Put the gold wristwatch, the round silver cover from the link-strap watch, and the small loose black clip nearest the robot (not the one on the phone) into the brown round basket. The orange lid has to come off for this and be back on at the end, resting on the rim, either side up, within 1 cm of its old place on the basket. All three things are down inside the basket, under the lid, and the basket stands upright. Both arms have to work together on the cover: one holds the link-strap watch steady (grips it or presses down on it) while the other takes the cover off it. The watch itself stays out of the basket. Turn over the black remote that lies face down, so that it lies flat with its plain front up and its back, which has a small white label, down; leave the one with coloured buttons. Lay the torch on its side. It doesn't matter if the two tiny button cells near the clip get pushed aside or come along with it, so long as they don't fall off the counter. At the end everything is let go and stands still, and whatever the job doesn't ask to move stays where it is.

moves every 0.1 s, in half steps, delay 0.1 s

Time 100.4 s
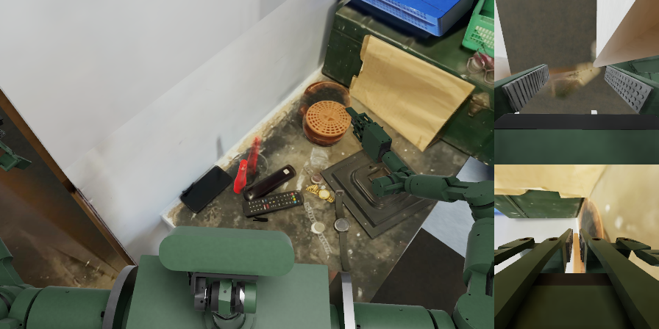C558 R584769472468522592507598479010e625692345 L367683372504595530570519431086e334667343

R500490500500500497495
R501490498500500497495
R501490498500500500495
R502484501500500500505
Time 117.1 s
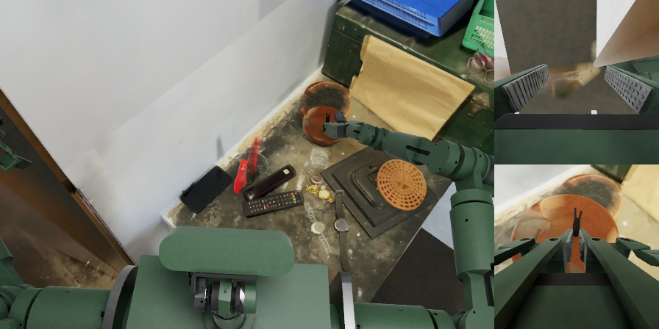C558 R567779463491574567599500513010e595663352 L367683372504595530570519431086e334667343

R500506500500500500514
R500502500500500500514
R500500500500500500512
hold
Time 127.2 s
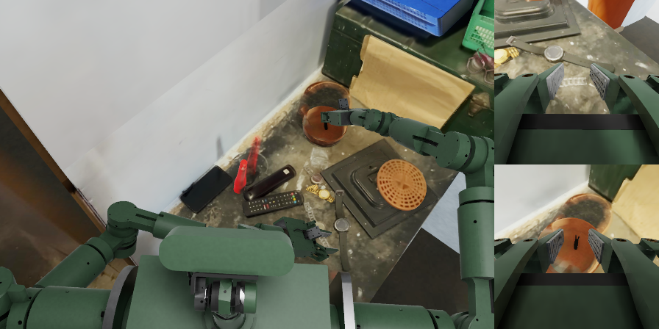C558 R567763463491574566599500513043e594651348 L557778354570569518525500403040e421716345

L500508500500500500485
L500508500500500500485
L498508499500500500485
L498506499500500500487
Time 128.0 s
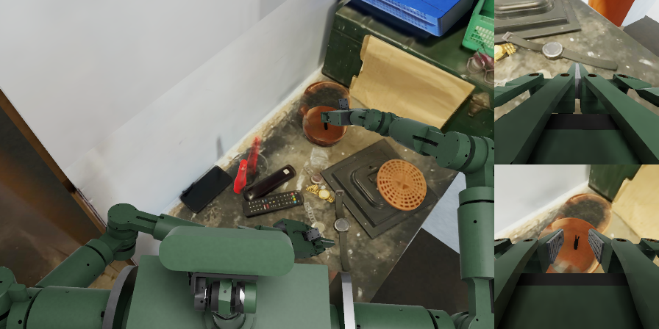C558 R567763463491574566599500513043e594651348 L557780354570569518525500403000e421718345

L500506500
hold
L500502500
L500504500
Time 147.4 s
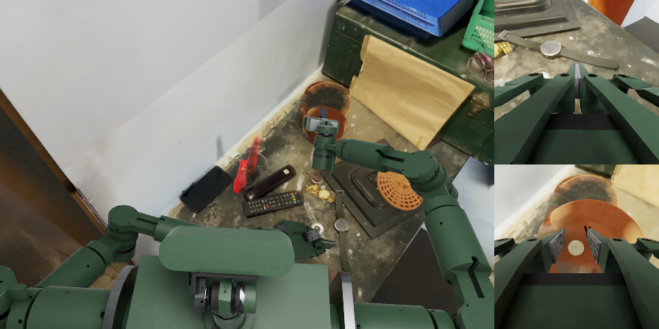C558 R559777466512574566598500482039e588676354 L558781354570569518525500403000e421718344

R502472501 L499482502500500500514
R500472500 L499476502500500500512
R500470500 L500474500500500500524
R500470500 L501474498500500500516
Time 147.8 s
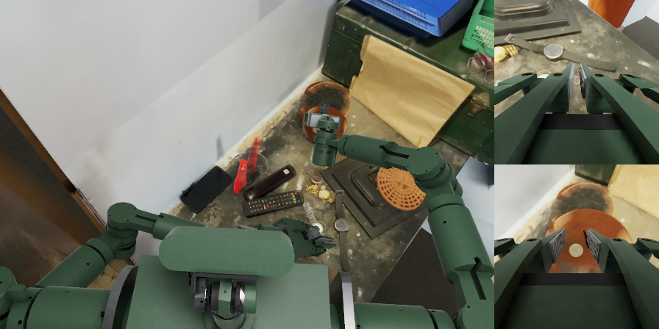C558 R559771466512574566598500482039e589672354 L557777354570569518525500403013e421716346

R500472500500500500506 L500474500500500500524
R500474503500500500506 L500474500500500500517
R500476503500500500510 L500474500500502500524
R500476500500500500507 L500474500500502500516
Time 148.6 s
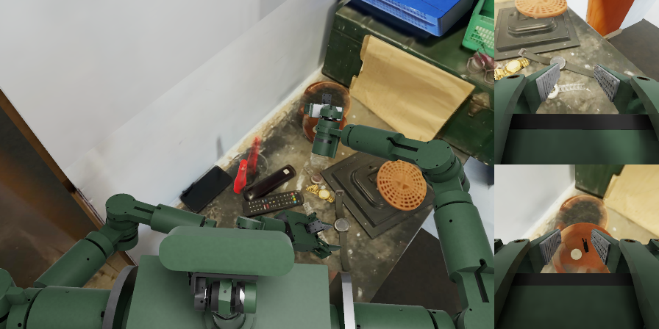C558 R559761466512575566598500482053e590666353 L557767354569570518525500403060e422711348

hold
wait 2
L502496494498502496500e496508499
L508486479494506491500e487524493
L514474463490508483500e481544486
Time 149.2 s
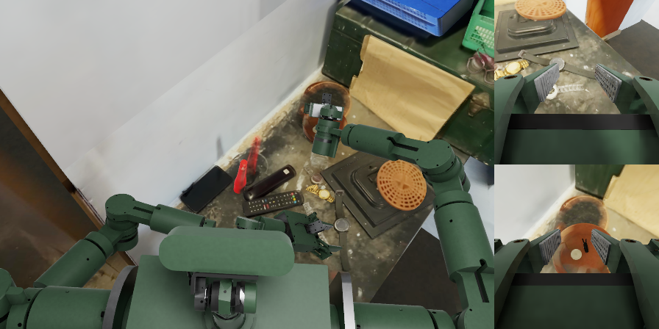C558 R559761466512575566598500482053e590666353 L558766352572568515523498403060e420715347

L517458456486510475500e470564476
L512444459485510469500e461582462
L502430477485506462500e453594446
L486422505489500457500e444600430
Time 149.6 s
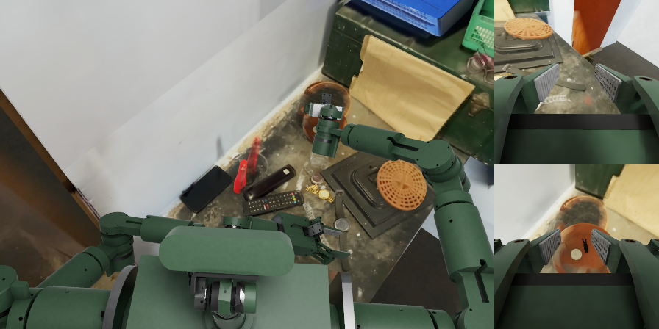C558 R559761466512575566598500482053e590666353 L561753344587550504514484402060e412730338

L462426539492492457500e440600412
L431438571498482459500e436596394
L400460598501472464500e432586379
L371490614505464472500e430572368
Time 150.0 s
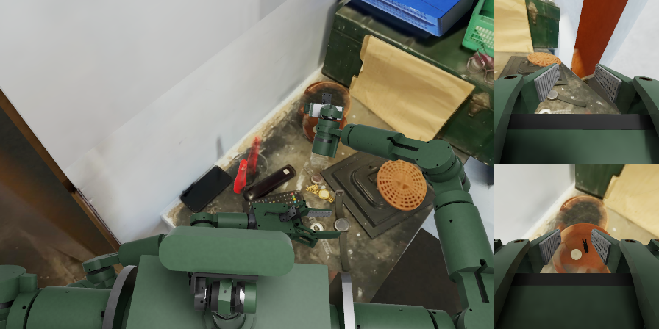C558 R559761466512575566598500482053e590666353 L547738359597521515519478404060e399749318

L344520617510458483500e430556361
L324544607513456492500e434538359
L316560592514458501500e438520364
L318568571513462509500e446506377
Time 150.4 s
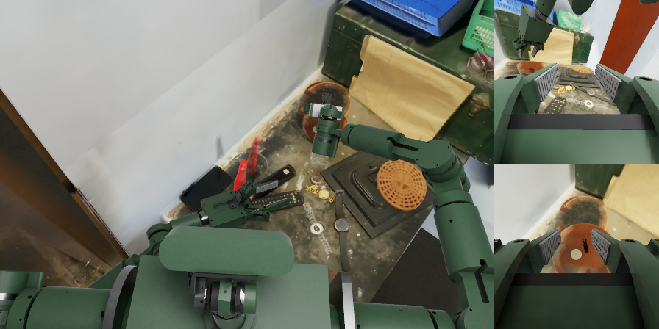C558 R559761466512575566598500482053e590666353 L511745382588509546547486413060e385758290

L332564552512466514500e454496393
L358554533509472514500e463490411
L394542517508480513500e472488436
L438524507504490508500e484492464
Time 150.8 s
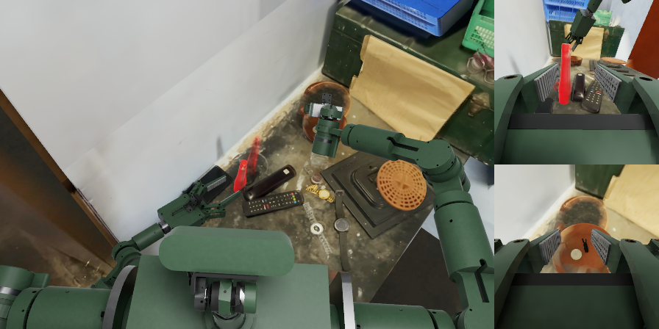C558 R559761466512575566598500482053e590666353 L480755391575513565565499424060e377758272

L477510501e494496488
L497502500
hold
hold
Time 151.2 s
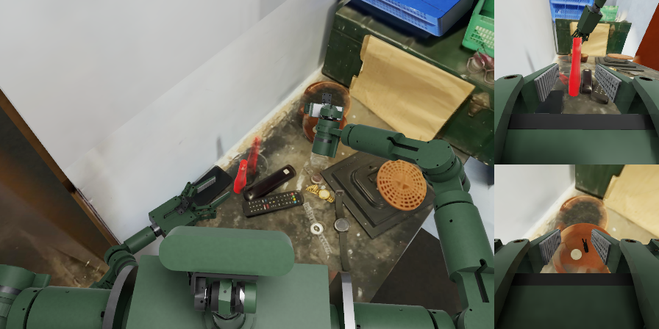C558 R559761466512575566598500482053e590666353 L478757391574514565566500425060e376757269

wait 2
L507502507
L514506515
L519506518
L519504518
L518504520
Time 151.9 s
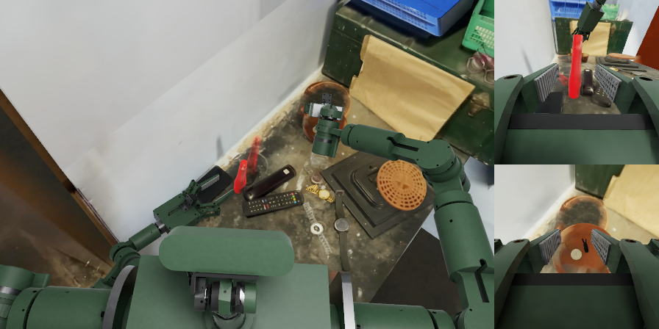C558 R559761466512575566598500482053e590666353 L481758394574514565566500425060e378758272

L518504520
L519504518
L517504517
L517504517
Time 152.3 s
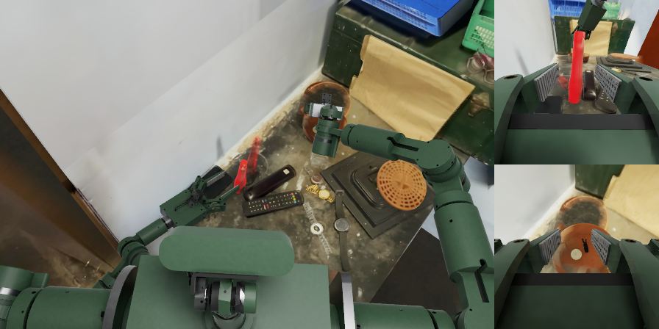C558 R559761466512575566598500482053e590666353 L485759398574514565566500425060e383759276

L518506520
L519504518
L520502517
L520502517
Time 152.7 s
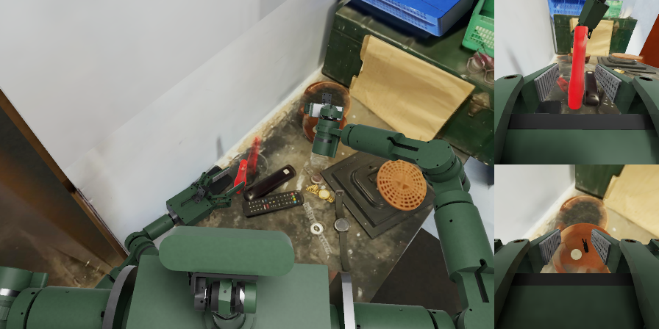C558 R559761466512575566598500482053e590666353 L489760402574514565566500425060e386759280

L519502518
L519502518
L520502517
L512502511500500500495
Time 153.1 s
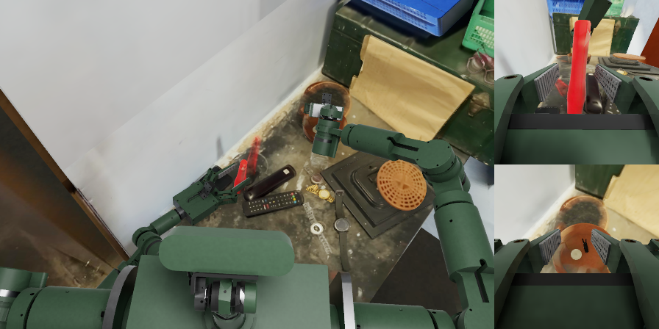C558 R559761466512575566598500482053e590666353 L493761406574514565566500425060e389759283

L503500502500500500495
L500500500500500500495
L500500500500500500489
L500500500500500500489
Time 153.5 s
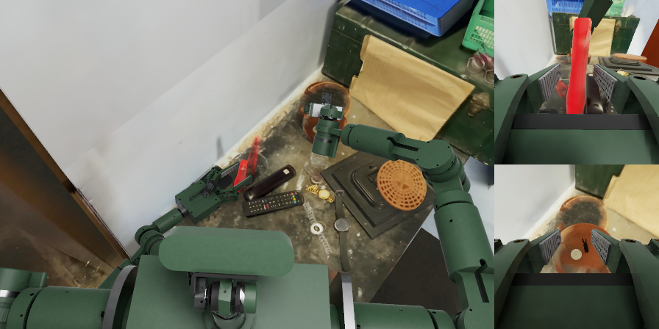C558 R559761466512575566598500482053e590666353 L494761406574514565566500425054e390759284

L500500500500500500489
L500500500500500500489
L500500500500500500489
L500500500500500500489
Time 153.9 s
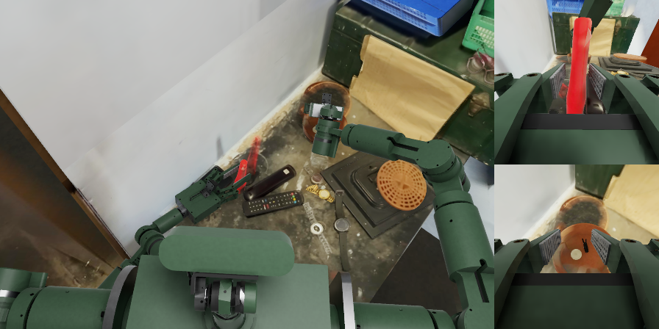C558 R559761466512575566598500482053e590666353 L494761406574514565566500425031e390759284

L500500500500500500489
L500500500500500500495
L500500500500500500495
L500494500500500500495
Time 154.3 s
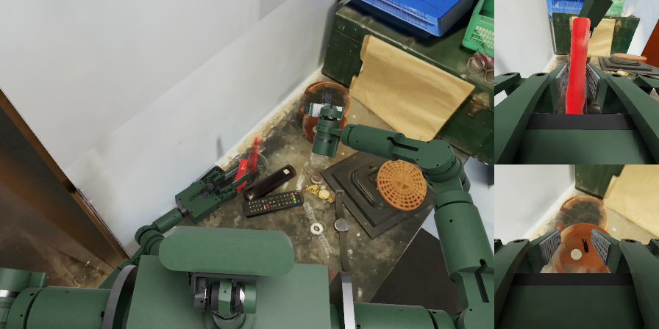C558 R559761466512575566598500482053e590666353 L494761406574514565566500425030e391759284

L500490500500500500505
L500482500
L500476500
L500474500
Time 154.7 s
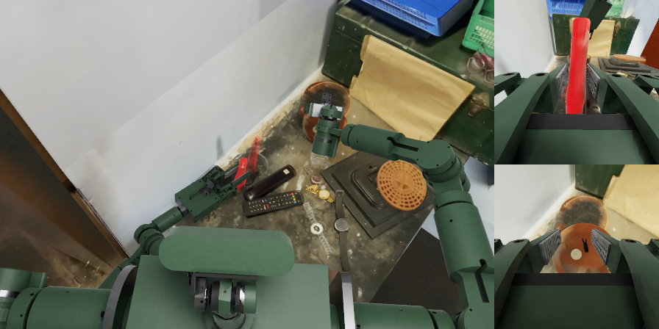C558 R559761466512575566598500482053e590666353 L494758406574514565566500425030e392759284

L499474502
L499474502
L500474500
L500474500
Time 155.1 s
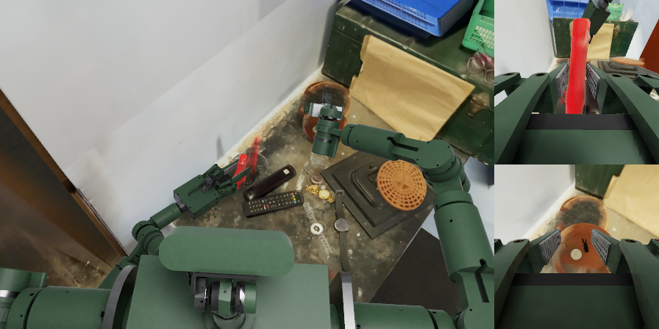C558 R559761466512575566598500482053e590666353 L493752406574514565566500425030e394759284

L500474500
L500474500
L500474500
L500474500
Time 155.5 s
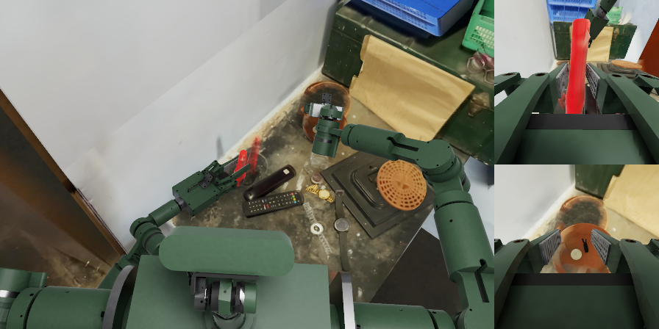C558 R559761466512575566598500482053e590666353 L493747406574514565566500425030e396759285

L500474500
L500474503
L500474503
L500484500
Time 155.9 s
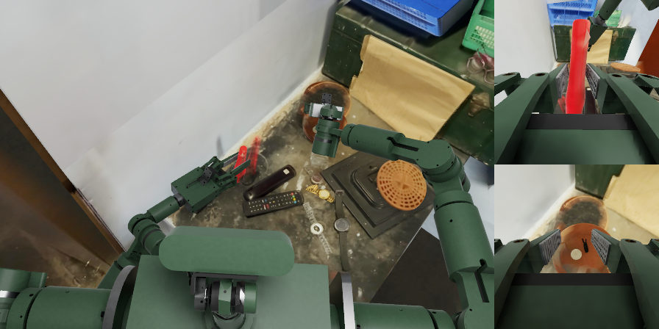C558 R559761466512575566598500482053e590666353 L493743406574514565566500425030e397759286

L500494500
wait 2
L503502500e503500500
L510506497494502498500e505500506
L521512495487504498500e506498516
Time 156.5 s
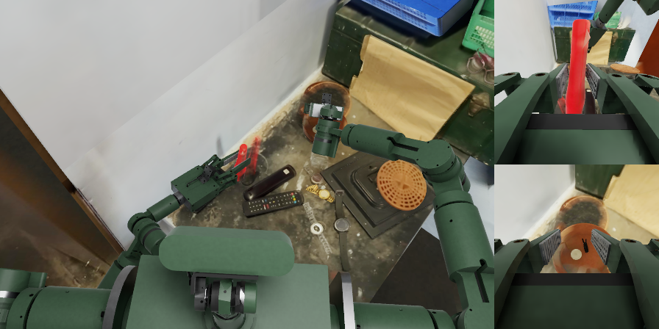C558 R559761466512575566598500482053e590666353 L494742406575515565565498424030e398758288

L532516493481506496500e507498525
L540520489476508495500e509496531
L546524484472508495500e510494537
L551528480465508494500e513492544
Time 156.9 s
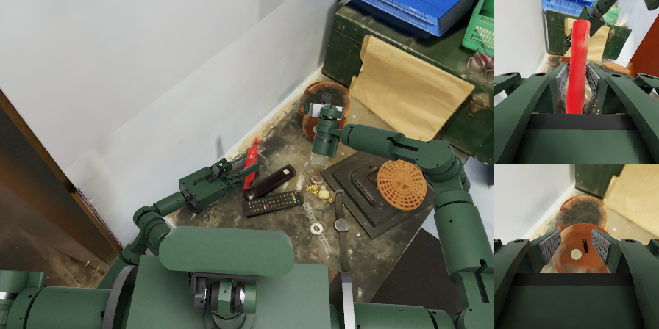C558 R559761466512575566598500482053e590666353 L503747403579523557561481423030e400757294

L552532476461510496500e515488551
L551534473460508498500e515486555
L549536469454506502500e517482559
L545538466452506505500e519478563
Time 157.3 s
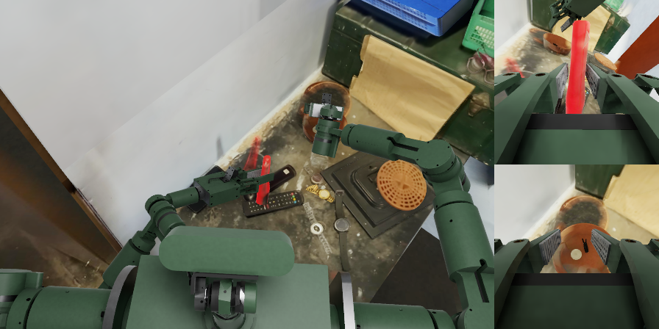C558 R559761466512575566598500482053e590666353 L514756397582539542557456431030e403755305

L537536462453504508500e519474563
L526538460450500511500e519470563
L516536460449496515500e520466564
L505534462452492519500e520462564
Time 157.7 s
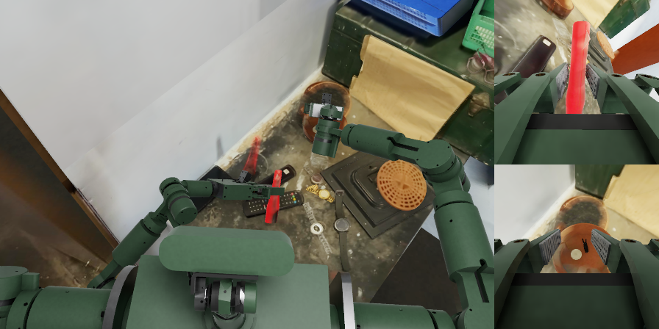C558 R559761466512575566598500482053e590666353 L520765388578559522561437452030e408748318

L494530464455490524500e520458561
L481528464457486528500e521454560
L471522469459482530500e519452556
L460516474462480532500e520450551
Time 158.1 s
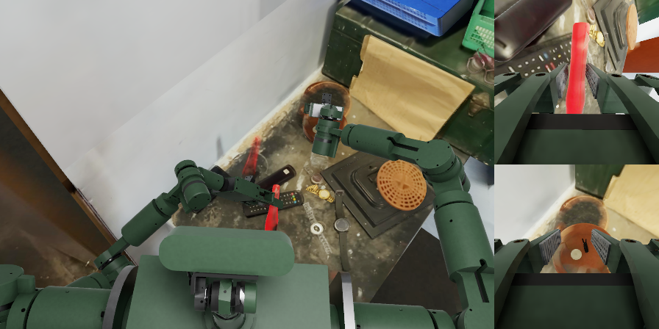C558 R559761466512575566598500482053e590666353 L515772379562578506578440482030e412739330

L450510477467478533500e519450548
L444504482473474535500e517450542
L441498487477474535500e518448540
L438490490480474535500e516450536
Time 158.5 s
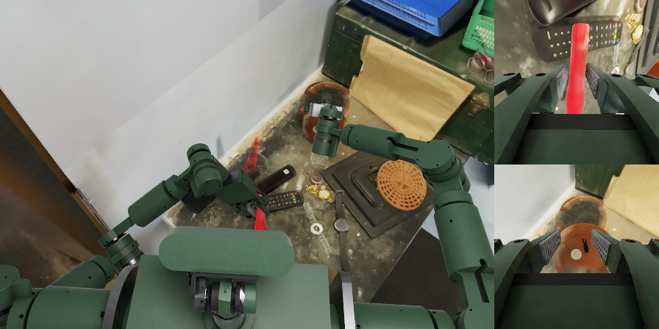C558 R559761466512575566598500482053e590666353 L503774375539592496592462510030e416729340

L439486493484472533500e515452531
L442482495488474531500e513456527
L444480496490476527500e512460521
L450478498492478524500e510466517
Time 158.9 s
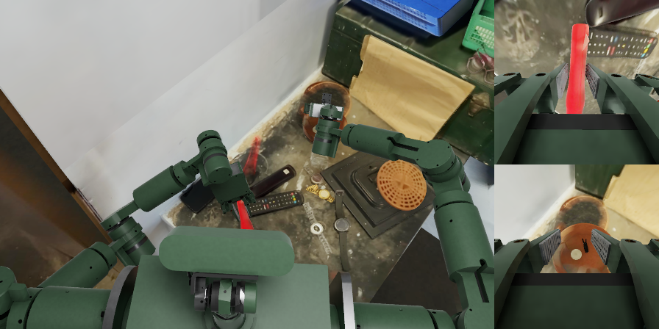C558 R559761466512575566598500482053e590666353 L491771373520598492594483530030e418720345

L457480498495480521500e509470514
L466482500498484516500e506476512
L474486501499490512500e504482508
L486492502500494507500e504488505
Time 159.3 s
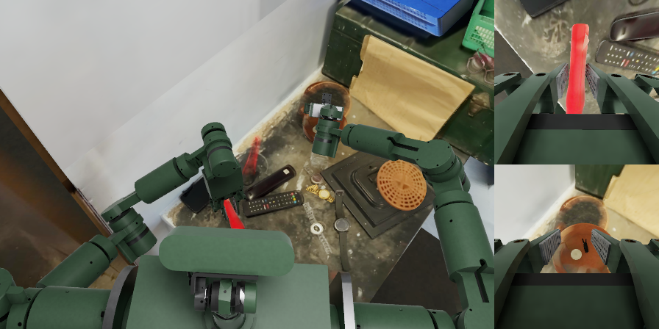C558 R559761466512575566598500482053e590666353 L482767373506599490590499544030e420714348

L497496500e502494501
hold
hold
hold
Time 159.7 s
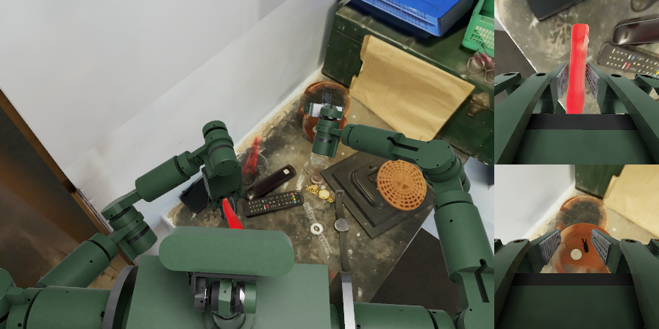C558 R559761466512575566598500482053e590666353 L482766373505599490589500545030e420714348

hold
L500512500
L500524500
L498528499
L498528499
L500528500
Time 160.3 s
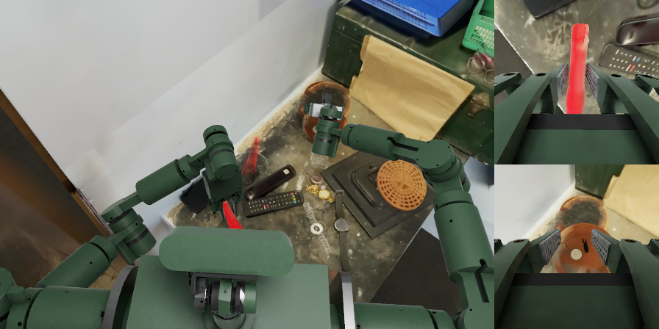C558 R559761466512575566598500482053e590666353 L482771373505599490589500545030e419716347

L500526500
L498526499502502501500
L498528499
L500528500e490506500
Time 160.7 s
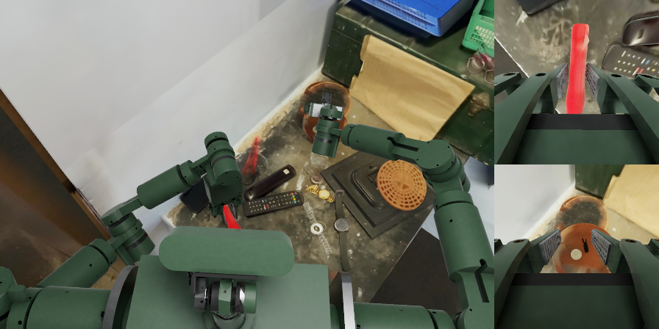C558 R559761466512575566598500482053e590666353 L482777373505599491590500544030e418718346

L500528500e489506502
L497518500
L498512499
L500506500502500501516
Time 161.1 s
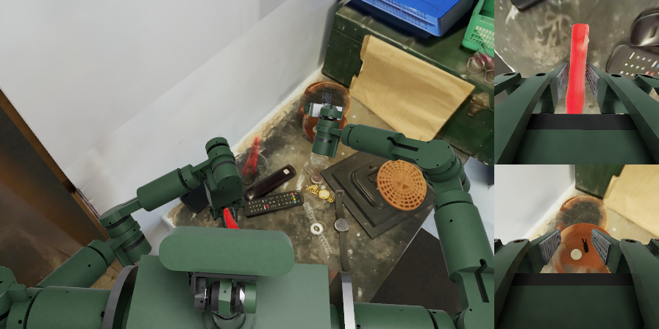C558 R559761466512575566598500482053e590666353 L482781373505599491590500544030e417720346

L500502500502500501516
L500500500500500500514
L500500500500500500505
hold
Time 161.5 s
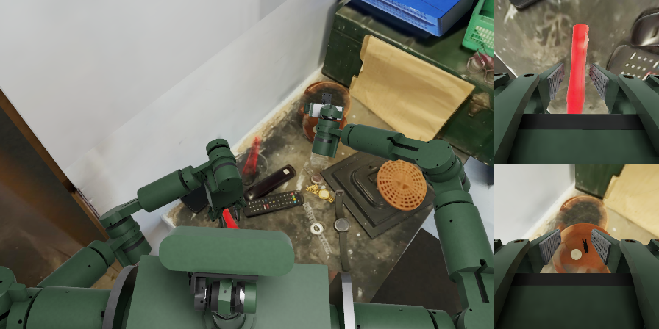C558 R559761466512575566598500482053e590666353 L482782373504600492590500544044e417720346

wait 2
L500488500
L500476500
L500472500
L500472500
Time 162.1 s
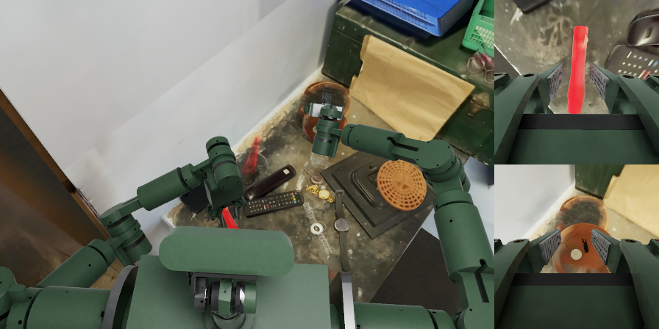C558 R559761466512575566598500482053e590666353 L482778373504600492590500544044e418718346

L502472501
L502472501
L500472500500500500512
L500474500500500500512
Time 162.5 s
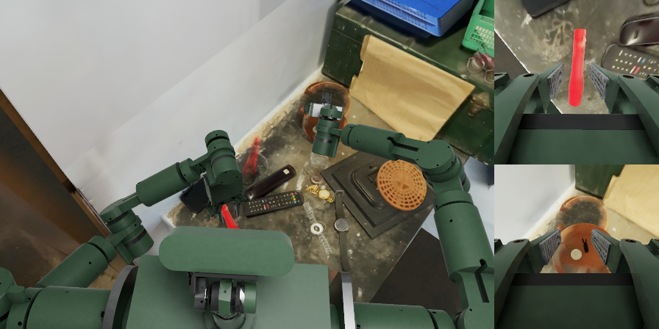C558 R559761466512575566598500482053e590666353 L482772373504600492590500544046e419715348

L502474501500500500519
L502474501500500500513
L500474500500500500519e495480514
L500472500500500500514e493480513
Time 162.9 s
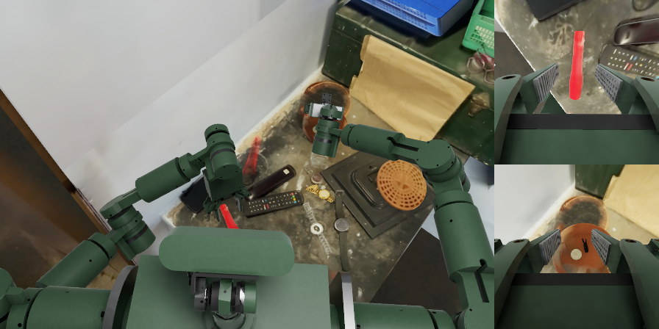C558 R559761466512575566598500482053e590666353 L482766372504600491590500544065e419712349

L498484503500500500510
L502496501
hold
hold
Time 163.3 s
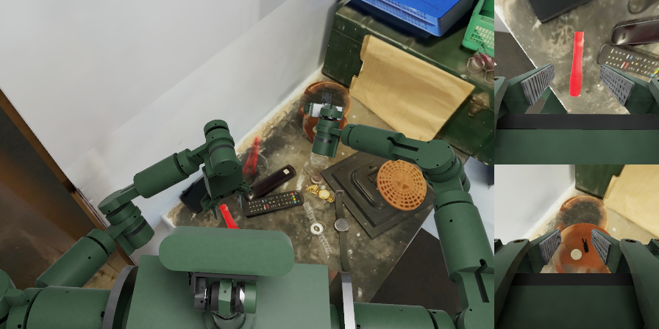C558 R559761466512575566598500482053e591665353 L482764373504600491590500545073e419710350

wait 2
R503496502501496498500e506498499
R510488507506484492500e525488496
R520484507508468486500e550476492
R526486492506456482500e573464484
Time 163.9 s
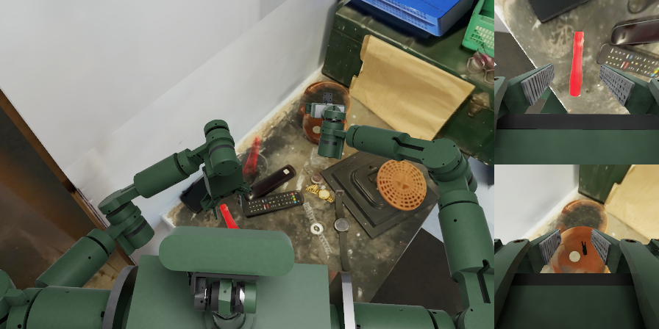C558 R561759467507572569600495496053e597662351 L482764373504600491590500544073e419710350

R526498460502446480500e590456474
R522518418496438482500e603452463
R519536371489436487500e607450451
R510546329483438493500e604454442
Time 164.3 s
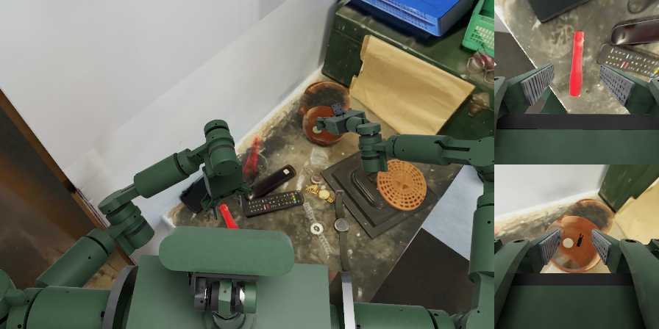C558 R563762450483574565590484541053e616654344 L482764373504600491590500544073e419710350

R501546301480440498500e597462437
R489534293479448505500e587470434
R481522307479458509500e570478440
R479508347483468510500e548484453
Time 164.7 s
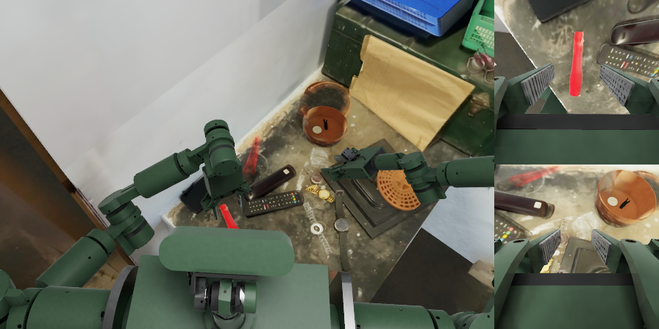C558 R561770411462581544569493572053e633647334 L482764373504600491590500544073e419710350

R487500409491482506500e528490471
R496500468496494502500e511496488
R499500494
hold
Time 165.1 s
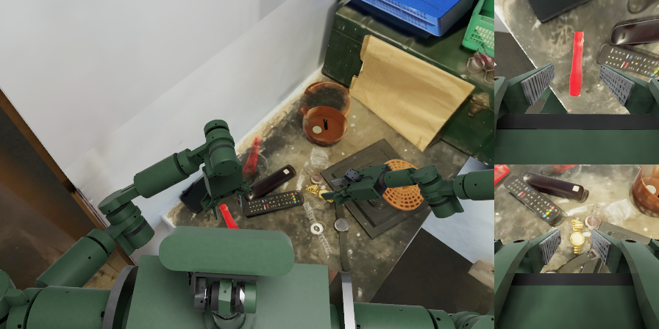C558 R559770395454582534560500580053e639646328 L482764373504600491590500544073e419710350

hold
hold
R499512502
R495522504
R493516503
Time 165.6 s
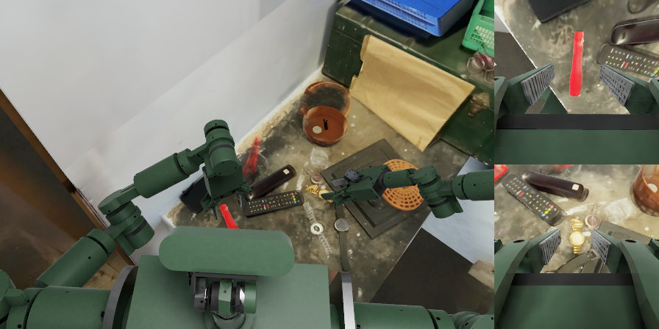C558 R558772395454582534560500580053e639647329 L482764373504600491590500544073e419710350

R493516503
R494524505
R496518502
R497514500
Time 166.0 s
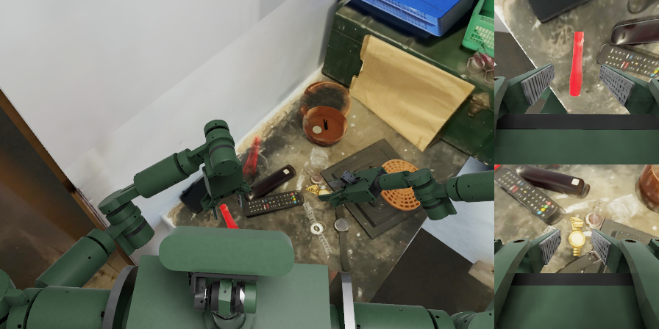C558 R557776396454582534560501580053e639652331 L482764373504600491590500544073e419710350

R500518500
R500520500
R500520500
R500516500
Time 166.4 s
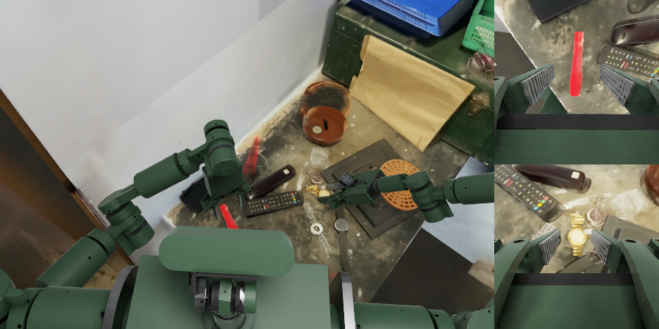C558 R557780396454582534560500580053e640655332 L482764373504600491590500544073e419710350

R500512500
R500506500500500500495
R500500500500500500495
R500500500500500500495
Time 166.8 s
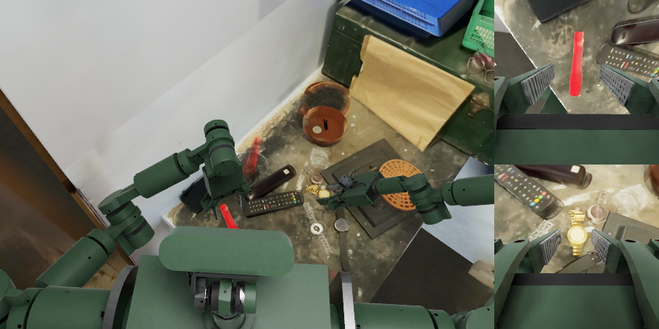C558 R557782396454582534560500580048e640657332 L482764373504600491590500544073e419710350

R498500499500500500491
R498500499500500500495
R500500500500500500491
R500500500500500500491
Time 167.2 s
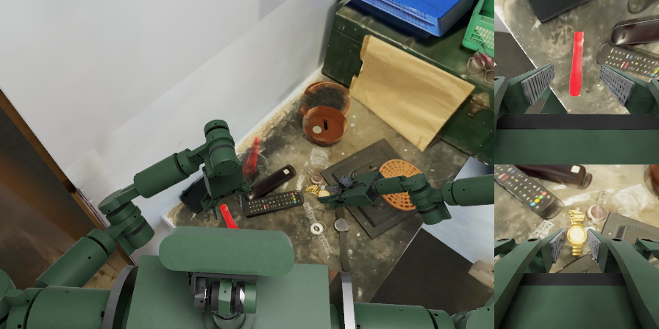C558 R557782396454582534560501580038e640657332 L482764373504600491590500544073e419710350

R500500500500500500495
R500500500500500500491
R500500500500500500495
R500500500500500500495
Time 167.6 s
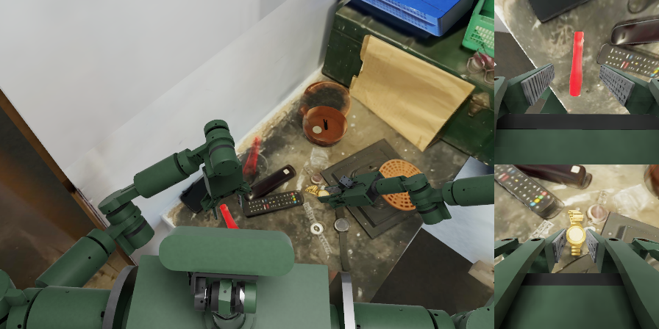C558 R557782396454582534560501580034e640657332 L482764373504600491590500544073e419710350

R500496500500500500495
R500492500500500500505
R500482500
R500476500
